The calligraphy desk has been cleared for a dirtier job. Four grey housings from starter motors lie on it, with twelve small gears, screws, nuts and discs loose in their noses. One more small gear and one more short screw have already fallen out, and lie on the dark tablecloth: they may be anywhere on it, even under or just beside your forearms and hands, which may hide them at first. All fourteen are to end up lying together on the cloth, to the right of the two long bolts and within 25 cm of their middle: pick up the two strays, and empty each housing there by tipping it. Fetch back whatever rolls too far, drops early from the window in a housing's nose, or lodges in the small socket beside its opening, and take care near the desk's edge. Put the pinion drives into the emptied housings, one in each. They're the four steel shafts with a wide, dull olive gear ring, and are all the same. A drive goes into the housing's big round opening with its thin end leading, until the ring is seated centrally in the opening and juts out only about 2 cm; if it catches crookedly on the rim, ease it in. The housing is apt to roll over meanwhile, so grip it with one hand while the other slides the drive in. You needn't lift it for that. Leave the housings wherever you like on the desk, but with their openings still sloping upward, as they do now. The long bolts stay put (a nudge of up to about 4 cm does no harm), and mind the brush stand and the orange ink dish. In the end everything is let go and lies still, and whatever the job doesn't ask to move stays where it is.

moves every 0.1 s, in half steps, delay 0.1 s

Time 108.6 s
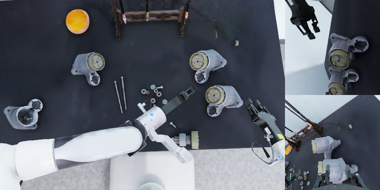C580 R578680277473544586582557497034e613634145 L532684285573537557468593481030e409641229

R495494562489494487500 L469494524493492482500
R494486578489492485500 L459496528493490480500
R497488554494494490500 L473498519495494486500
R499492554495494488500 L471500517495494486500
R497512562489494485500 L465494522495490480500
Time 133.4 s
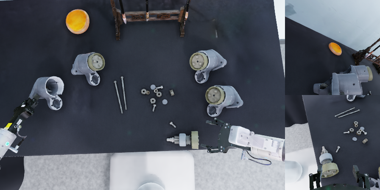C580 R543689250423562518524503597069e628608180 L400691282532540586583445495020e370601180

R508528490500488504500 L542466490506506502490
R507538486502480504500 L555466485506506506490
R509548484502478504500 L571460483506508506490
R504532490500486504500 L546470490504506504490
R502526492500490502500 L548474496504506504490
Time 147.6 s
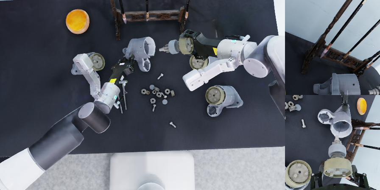C580 R527676322444572541455432558062e601630225 L480694318534537586582443492019e400649212

R499502512502502498490 L506498502502498494490
R498500506 L508496502
L508494500
L508494500
L508494500
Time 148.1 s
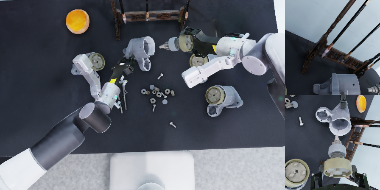C580 R527676324445572542455432558062e600630226 L480695319534537587581442493019e400650211

L508494500
L506496500
L504498500
hold
hold
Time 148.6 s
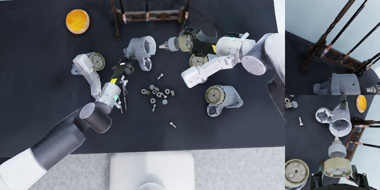C580 R527676324445572542455432557062e599630226 L481694319534536587580441492019e401650211

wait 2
R490512502 L500520498
R482522503 L500540498498498500490
R470538501 L500542496
R464548504500502500490 L502526498
R450550502 L500510500
R442546501 L498506498
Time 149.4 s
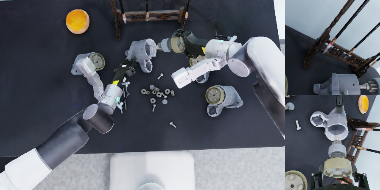C580 R520684326446572544455431557062e595633228 L482700319534536587580440493019e403652211

R452534500 L498506498
R456534502 L498506498
R460534504 L496506498
R460532500 L496506498
R478518499 L498506498
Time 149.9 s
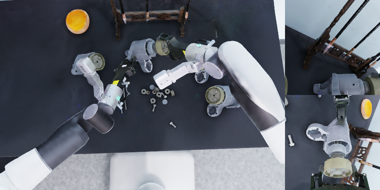C580 R508692327446572543455431557062e587636231 L482700319534536587580440493019e403652211

R482516501 L498506498
R482518503 L498504498
R478518499 L498504498
R484516499 L498504500
R492510500
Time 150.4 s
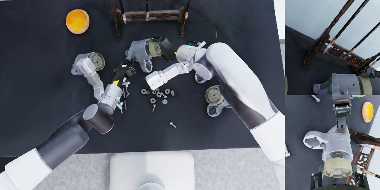C580 R503696327446572543455431557062e583638233 L482700319534536587580440493019e403652211

R492510500
R490510500
R490510498
R492510500
R492512500
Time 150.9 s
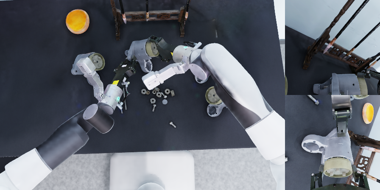C580 R501697327445572543455431557062e580638233 L481700319534536587580440493019e403652211

R496512498
R500510496 L502502496
R500510496 L504502496
R500510496 L504502496
R500510496 L502502496
R502510496 L502502498
R502510496 L504502498
R502510496 L504502498
R502508496498500500514
R502508496498500500508
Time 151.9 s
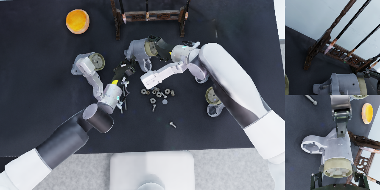C580 R500697328445571544455431557062e579638234 L481700319533536587580440494019e403652211

R502508496498500500507 L502502498
R504508496
R502506498
R502504498
hold
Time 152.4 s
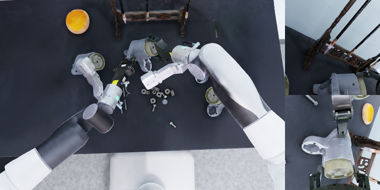C580 R500698328445571543456431557069e579639233 L481700319533536587580440494019e403652211

L502502498500500500522
L502502498500500500522
L500500498500500500517
L498490506
L498490506
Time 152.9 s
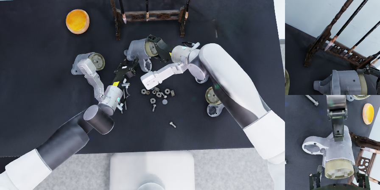C580 R500698327445571543456431557069e579639233 L481701318534537587580441494039e403652211

L498494504
L500496502
R513484489
R527468481
R539456478502490494460 L493486482
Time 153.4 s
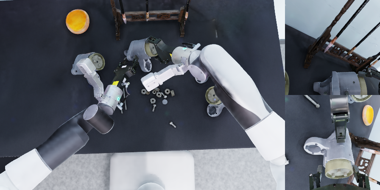C580 R501696325445572542455432557069e581638233 L481701318534536587580441494039e402652211

R543452478503480488460 L484474463
R530460493505478486470 L472468455500500500530
R518478501505476486489 L466460456500500500530
R510488504503480488500 L466462464500500500519
R508490504504482490500 L461458480
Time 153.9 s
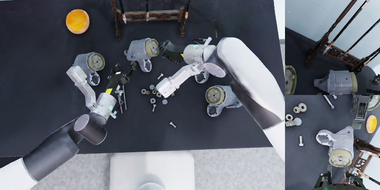C580 R508689321446577533438436546027e588632233 L477692309534535587580440493067e394647206

R506490498503480488500 L454452492
R508492498503480488500 L450446498
R502492502502488492500 L466464500
R506494496502488492500 L460470500
R505494484502482490500 L448470499
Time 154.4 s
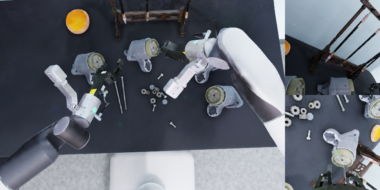C580 R509688319448582526426442534027e586629236 L467680308534535587580440493069e385639201

R509494482501480486500 L432464501
R506494490504488492500 L454478500
R505494482504488492500 L452490498
R510498465501482488500 L440496497
R510496461501480486500 L422496500
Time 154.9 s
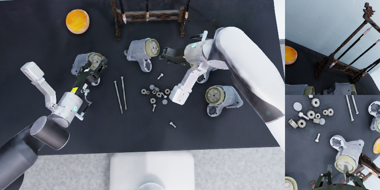C580 R510688313453586519416450522027e587626236 L454674308535535587579439493069e378629197

R507496478502488490500 L444500501
R507496474502488490500 L444504499
R510498461501484488500 L436506497
R510496457501482488500 L418508500
R507498474500488492500 L444506501
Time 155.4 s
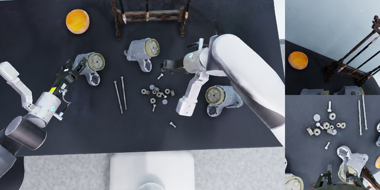C580 R513688303461591512409459508027e590625235 L439673308535535587579439492069e373620191

R507500474500488490500 L444508499
R508504462501482486500 L436510497
R508504456501480486500 L418514500
R507502472502488492500e512472501 L444510499
R506508464502486490500e512470501 L452510498
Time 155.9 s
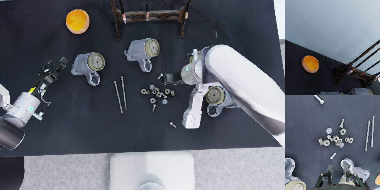C580 R514690293469595507405469495027e592623235 L423674308534535587580440493069e371613188

R516514449501478482500 L450512498
R510514451501480486500 L450514498
R508520454501484486500 L474510497
R509530445499482484500e502480504 L492506498
R505534440499480484500e498476506 L496504498
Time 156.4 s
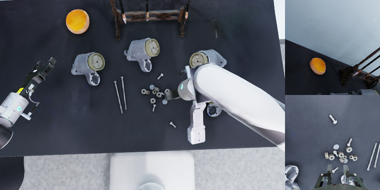C580 R517695280481598502404482479027e594619235 L415676308534535587580440493069e371611187

R507516472502488490500 L496504498
R503520470502490492500 L498504498
R504528460502486490500 L498504498
R502532452499484488500e490484508
R502524462500488490500e489476513
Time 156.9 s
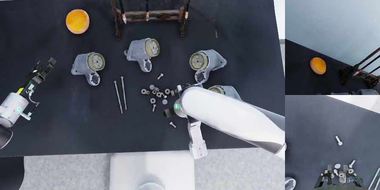C580 R518702268491600500406492467027e593617235 L415676308534535587580440493069e371611187

R501510482502492494500
R499510486502494496500
R499512484502494496500
R499512482500494496500e488482509
R499508486e489476511
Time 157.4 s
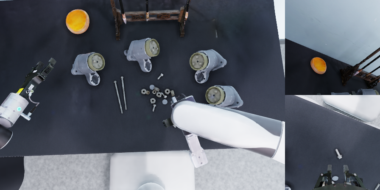C580 R519706262497600500408497461027e591615237 L415676308534535587580440493069e371611187

R500502494502496496500
R500504494
R498506490500496498500
R500508490500496496500
R500504494e490486506
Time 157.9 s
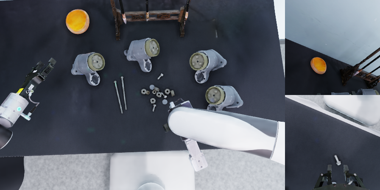C580 R519708259500600499409499458027e590613238 L415676308534535587580440493069e371611187

Re494484506
R498496506
R496498504
R496498502
R498498502
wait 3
R496504504
R494510506
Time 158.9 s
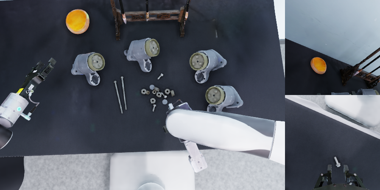C580 R519709259500600500410500457027e588611239 L415676308534535587580440493069e371611187

R494514506
R496514504
R496514504
R494514504e490496506
R494512504e490494506
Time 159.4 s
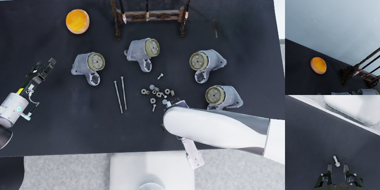C580 R518712260500600499410500457027e586613240 L415676308534535587580440493069e371611187

R498510506
R500514504
R500514500
R500514498
R500514500
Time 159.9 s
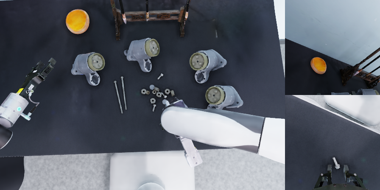C580 R517715261500600500410500457027e584613241 L415676308534535587580440493069e371611187

R500514498
R500514498
R500516498
R500514500
R500500500
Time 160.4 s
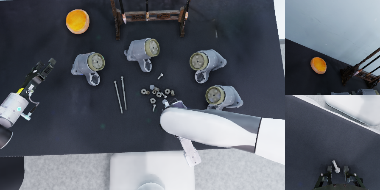C580 R517717261500600500410500457027e583615241 L415676308534535587580440493069e371611187

R500500500
hold
hold
R500502500500500500473
R500502500500500500473
R500500498500500500485
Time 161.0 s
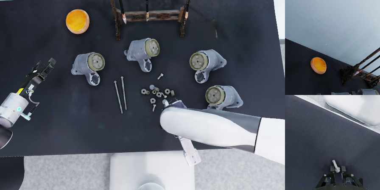C580 R517717261500600500410500457013e583615241 L415676308534535587580440493069e371611187

R500500500500500500490
R500500500500500500490
R500500500500500500490
R500488500
R500476500
R500448502
R502426504
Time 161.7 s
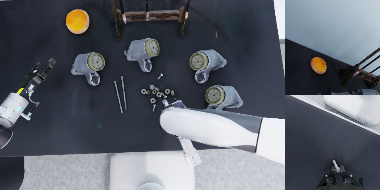C580 R517714260501600499410500457010e584613241 L415676308534535587580440493069e371611187

R500448508
R500482508
hold
hold
R489500529500508500490
R477502555500516500490
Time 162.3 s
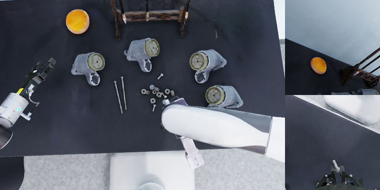C580 R517707262500600499409500458011e585609241 L415676308534535587580440493069e371611187

R476502551502512500490
R484524533502506500490
R487546523500506500490
R492546510
R498538500
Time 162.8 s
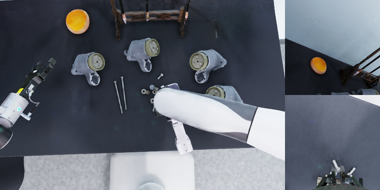C580 R512712272500600500406500466011e578612244 L415676308534535587580440493069e371611187

R498520498
R498506498
R498500502500500502514
R500500502500500502513
R502500502500500500510
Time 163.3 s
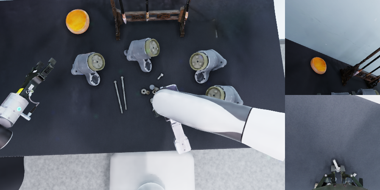C580 R512716271500600500406500466016e577615244 L415676308534535587580440493069e371611187

hold
hold
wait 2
R498474500
R500450500
R498436504
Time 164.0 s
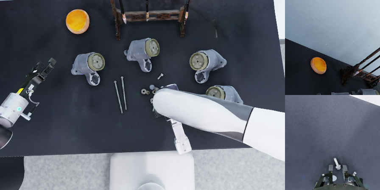C580 R512713271500600499406500466022e577613244 L415676308534535587580440493069e371611187

R500436504
R500462504e502464502
R500488504e498478502
hold
hold
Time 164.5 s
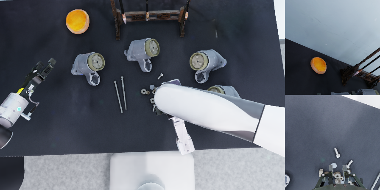C580 R513704272500600500406500466022e579606244 L415676308534535587580440493069e371611187

hold
R514478499500500500540
R530456501500500500540
R550430508502502500535
R558414507502502500516
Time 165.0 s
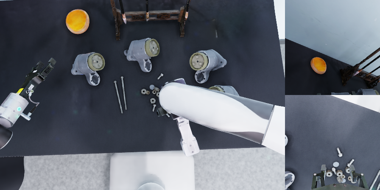C580 R516698271500600499406500466059e583602242 L415676308534535587580440493069e371611187

R569412511502500500506e554428465
R575418512e554428459
R575438512
R571458511
R568468505
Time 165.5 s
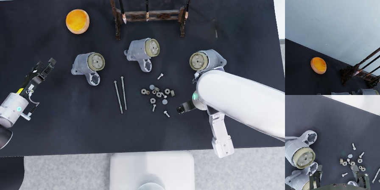C580 R533679272500600500406500466069e596589234 L415676308534535587580440493069e371611187

R570478507e540478460
R572488506e538484460
R574490506
R572494504
R574498502
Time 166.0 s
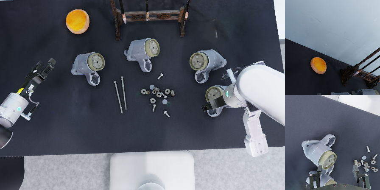C580 R551675274501600500406500466069e606586224 L415676308534535587580440493069e371611187

R572500502
R572502504
R572504504
R572504504
R570504503
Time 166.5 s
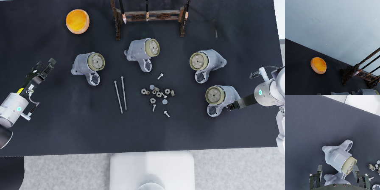C580 R569676274500600499406500465069e615589215 L415676308534535587580440493069e371611187

R570498507
R558498507
R546500504
R530500503
R524500503
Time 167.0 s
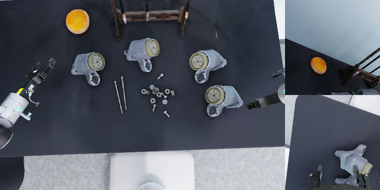C580 R583677275500600500406500466069e615581211 L415676308534535587580440493069e371611187

R524502503
R524502501
R520502499
R518502501
R518502501
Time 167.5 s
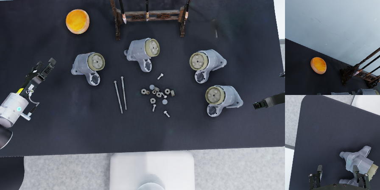C580 R588677275500600500406500466069e616581210 L415676308534535587580440493069e371611187

R518502501
R514500501
R508500500
R504500500
hold
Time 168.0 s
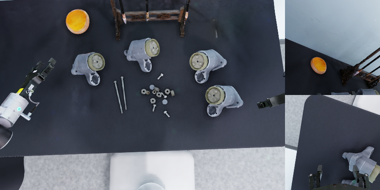C580 R591678276500600500406500466069e616581209 L415676308534535587580440493069e371611187

hold
hold
hold
hold
hold
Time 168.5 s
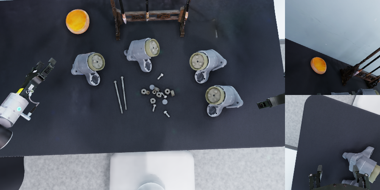C580 R591678275500600500406500466069e616581209 L415676308534535587580440493069e371611187

hold
hold
hold
hold
hold
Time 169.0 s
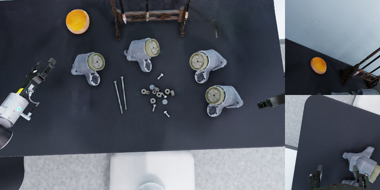C580 R591678275500600500406500466069e616581209 L415676308534535587580440493069e371611187

done
